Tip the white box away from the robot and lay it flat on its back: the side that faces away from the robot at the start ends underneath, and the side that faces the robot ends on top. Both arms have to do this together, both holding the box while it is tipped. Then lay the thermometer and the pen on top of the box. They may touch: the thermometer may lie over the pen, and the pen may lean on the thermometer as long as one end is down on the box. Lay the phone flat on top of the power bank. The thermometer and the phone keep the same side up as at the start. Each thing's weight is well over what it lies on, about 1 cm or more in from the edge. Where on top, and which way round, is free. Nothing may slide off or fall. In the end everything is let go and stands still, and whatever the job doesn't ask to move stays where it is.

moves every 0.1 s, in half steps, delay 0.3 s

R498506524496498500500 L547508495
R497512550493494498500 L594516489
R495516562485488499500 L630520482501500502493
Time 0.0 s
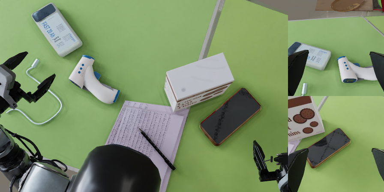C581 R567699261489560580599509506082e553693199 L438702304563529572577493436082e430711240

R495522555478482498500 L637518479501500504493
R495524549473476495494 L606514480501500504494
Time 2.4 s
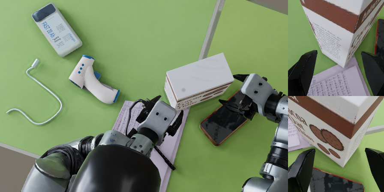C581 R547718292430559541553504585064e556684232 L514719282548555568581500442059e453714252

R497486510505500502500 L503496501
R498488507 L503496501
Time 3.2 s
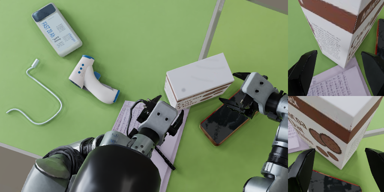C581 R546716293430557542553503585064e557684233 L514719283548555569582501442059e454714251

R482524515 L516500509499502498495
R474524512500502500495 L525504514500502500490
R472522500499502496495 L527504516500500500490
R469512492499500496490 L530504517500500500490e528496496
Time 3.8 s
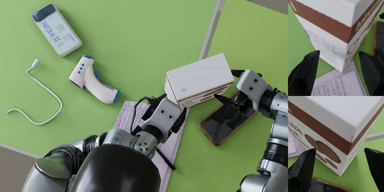C581 R543719295430557543554502584060e556685233 L518719285550554568581501441047e457714253

R471502491498492505490 L516502498497506499490
R464490507487488516490 L510488509491506482490
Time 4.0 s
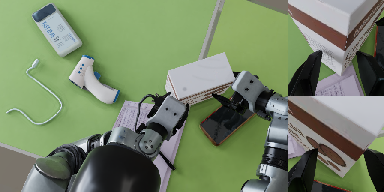C581 R543719296434558547557499582055e556686231 L518719287547554570583502444042e459713252

R458478524479490523490 L503474525483504466490
R452466537471492530490 L499458537476502451490
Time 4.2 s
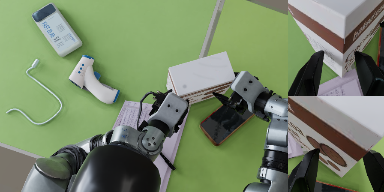C581 R543719296435559548559499581052e557686230 L519719288546554571583503444039e459713252

R452466537467496531492 L501448538473502444490
R450476533463508533494 L496448540472504440491
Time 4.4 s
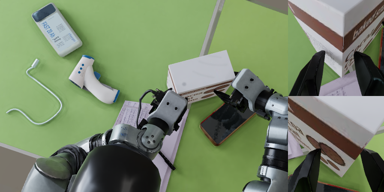C581 R543718298434559547559502580048e556684233 L518719290546554571584500445036e459713252

R448490526459518534500 L492452541470506436493
R445506512461530534500 L487466535469510439495
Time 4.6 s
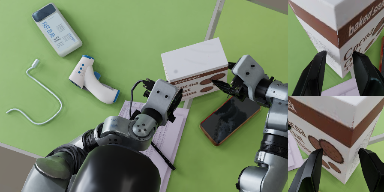C581 R540712304430556544560514579043e553680242 L515716296551553568584484449032e456713254

R439512508465538532500 L484476532468512443500
R432510502474542529500 L485492523467516450500
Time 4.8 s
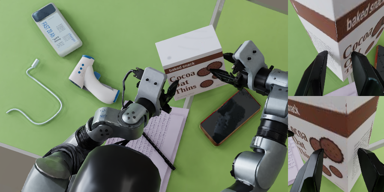C581 R538711308429555544565526571041e550678246 L513715300558551564581468451029e453713254

R433506503478546527500e505544466 L484498519467516457500
R436506500484546527500e495550470 L488504513466514461500
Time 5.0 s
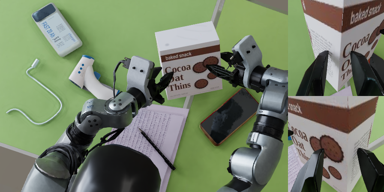C581 R537713309431555547570536561041e550679246 L510714303564548560577455454028e450713255

R435510498484544527500 L491506510467510468500
R441524501483544523500 L495520510464504473500
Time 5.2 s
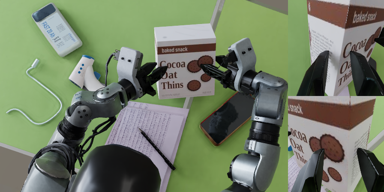C581 R534715309436555554577545545041e550683243 L507714306570546555571443458027e447713256

R445536501481542524500 L499532509463502475500
R452542509486534520500 L506538511466494478500
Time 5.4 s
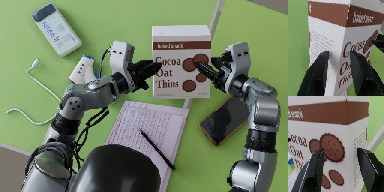C581 R532717310444555562582550529040e550687240 L504716308574545550565434463027e444712256

R456546514487528517500 L510540511468488482500e529506498
R461536515492514514500 L515528507477490485500e530506495
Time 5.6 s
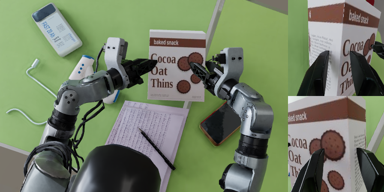C581 R530721310453557567583554512040e547693238 L502720310575547546563427472027e443712257

R463528509496504512500 L516520503488496490500
R470512500497494510512 L504506494494504496512
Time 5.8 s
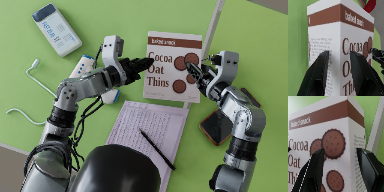C581 R528727311462560570582557495040e542697238 L501726313574550545561422486027e445712257

R481500494499492509513 L495492491497506497512
R490494489496490506522 L486482490497506497522
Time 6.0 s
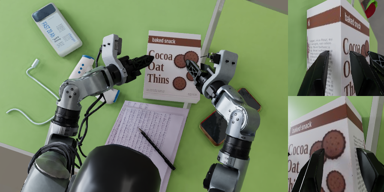C581 R529729313465559573580559490040e540698238 L501728314574549546559419492026e446712256

R502492489497492503515 L480476497499504496516
R527482469494498489510 L471478498508526505509
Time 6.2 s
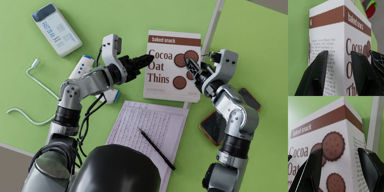C581 R528728313463558573579561491051e540698239 L501728314574550545559419492036e446712256

R548472446492502477500 L468480495516552515500
R538474446488504468500 L471484490522568520500
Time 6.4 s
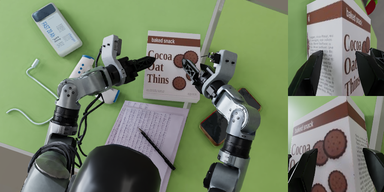C581 R528728312460559570578562492065e541698238 L500727313576549543558419492050e445712257

R523484458485506465500 L477494479520570520500
R510496471486508469500 L475504479519564523500
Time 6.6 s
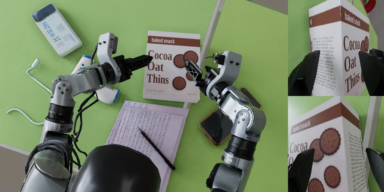C581 R531727309464562570580559490067e542697238 L497725313577550539559421484051e442710260

R513498476487508471500 L477504483521560522500
R512496481488510474500 L475504486523558521500
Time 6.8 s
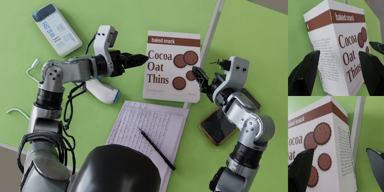C581 R535724304473569568587548486067e542698236 L494723312582553523558428461051e437703268

R509498479487510477500e489504506 L472504489527558522500
R507500478488512479500 L471500491531562521506
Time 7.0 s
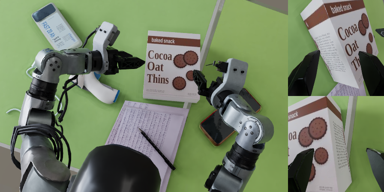C581 R537724302482573566590539481067e540699237 L492723311582556511553435446051e434697272

R503500480489512481500 L471500491534566522506
R502502478489514481505 L469500492537566520505
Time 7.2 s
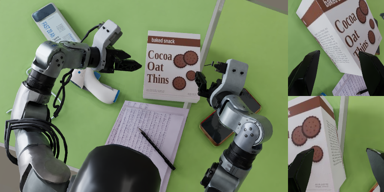C581 R538723301488576564591533477067e539699238 L491723310580560504548440435051e433693275

R509500478489518481505 L467500491539568520500
R512502470489528481506 L466496493540568515500
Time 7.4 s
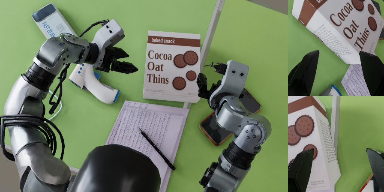C581 R539723299497579561592525471067e538700238 L488722308575566492533452419056e432687277

R520502461491540480500e503518467 L468492495541570513500
R520502456496546484500e519520448 L466492495540570511500
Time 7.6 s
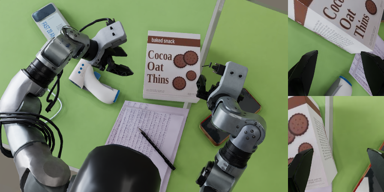C581 R541723298504581559592520467070e536701239 L486723307570570486522460411057e431685278

R515500460504544488500 L464490496540570511500
R504504460518546498505 L462488495537572508506
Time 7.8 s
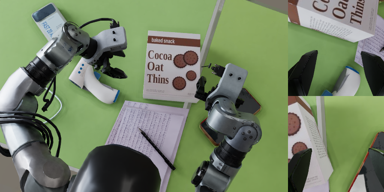C581 R543723295514582556589514457074e535702238 L483723306564574480504471404058e430682279

R520506450529552498505 L460486496536572504506
R537522433525540497506 L432486484526560501510
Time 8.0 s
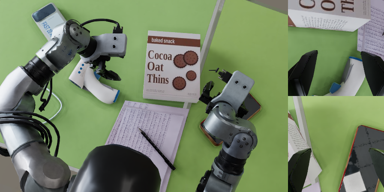C581 R547723291527581551582508443075e537703233 L481723305556579475484481403058e430681279

R550534422518522496500 L405484473520546501507
R536548448509508497500 L402496477513524500505
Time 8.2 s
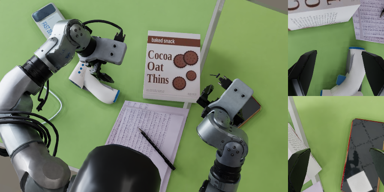C581 R547724287534579551574511433078e536706227 L478723304549583471463490408061e429680279

R513554484506500498500 L425502487509512495500
R498536505 L464500501505502492500
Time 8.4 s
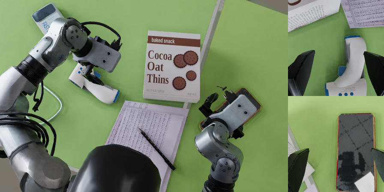C581 R552728278541575551564516425081e534709217 L468723301540586468445495417068e425678276

R493526498 L485490512505498492500
R492512495 L499486513504496494500
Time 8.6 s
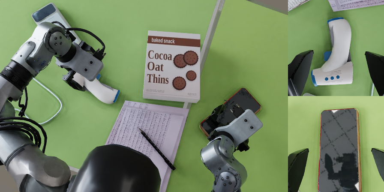C581 R555731277542573554563519425081e533709211 L460724298537587467439495421069e421677273

R492512495 L498488511502496495500
R491512493 L500488511503494497500
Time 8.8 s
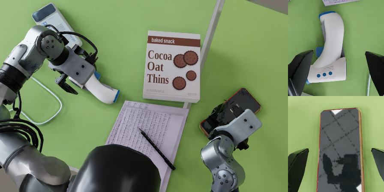C581 R555733277542573554564518425081e533710211 L458725298538586467438497421069e420677272

R494508496 L500488511502494495500e498486501
R497504497 L499490509503496497500
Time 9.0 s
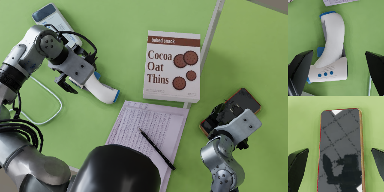C581 R555733277542573554564518425081e533710211 L458725298538586467438497421069e420677272

L500496504
hold
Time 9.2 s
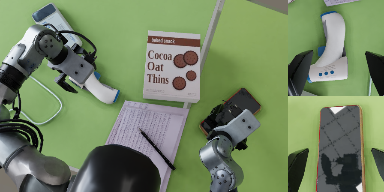C581 R554734277542574553564518425081e532710210 L458724299539586468439498421069e420676272

hold
hold
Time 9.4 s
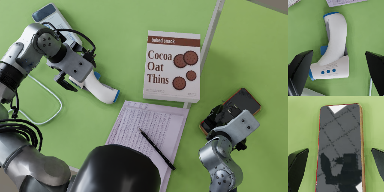C581 R554735276542574553564517425081e532710210 L458723299540586469440499420069e420675273

R504516505500504500500 L508516497
R510532509 L517534494500502500500
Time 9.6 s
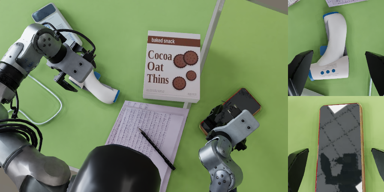C581 R554735276542574553564517425081e532710210 L458723299540586469440499420069e420675273

R508538510 L529554485500504500493
R505532509499502498500 L531566480501508504493
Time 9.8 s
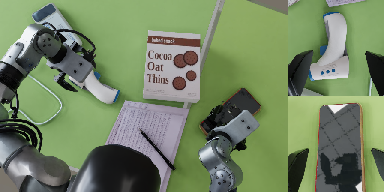C581 R554735276542574553564518425081e532710210 L459724299540586469440499420069e420675273

R499522509496502495500 L527566480501506504492
R495518510493502492500 L523562481501504504500
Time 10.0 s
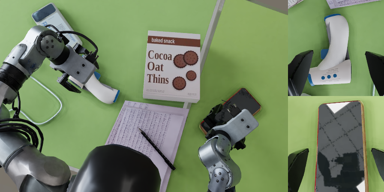C581 R554738277542574553563518424081e532710210 L461727299542585468440500420069e420677273

R496514508481500484500 L512552487
R498516505473500478500 L506544493
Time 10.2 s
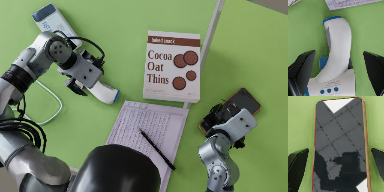C581 R554741278543574552562517424081e531710211 L465733296541585467438499422062e422680273

R498512501479498484500 L501526497
R498508501491498493500 L499512498
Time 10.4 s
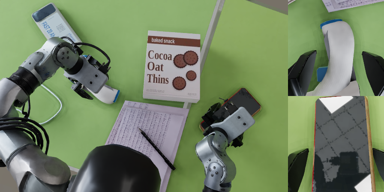C581 R554742278546574549562513423081e531710212 L466737295541585467438499422061e423682274

R498504501497498499483 L497504499501504502462
R498502501497500499483 L497504499501504502462
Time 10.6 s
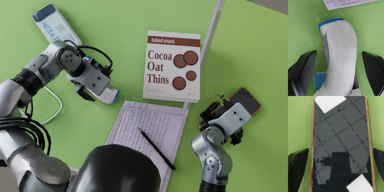C581 R554743279551574543563502422081e530710215 L467741295540585467438499421060e424684274

R498502501498498501488 L497504499501502502474
R498502501498498501488 L497504499501502502484
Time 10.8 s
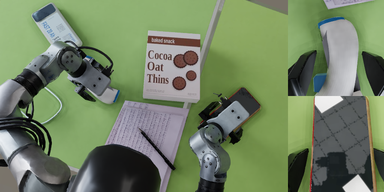C581 R554743279552574543563501422080e530710216 L467741295540586467438499421054e424684274

R498502501498498501488 L497502499501502502484
L497502499501502502484
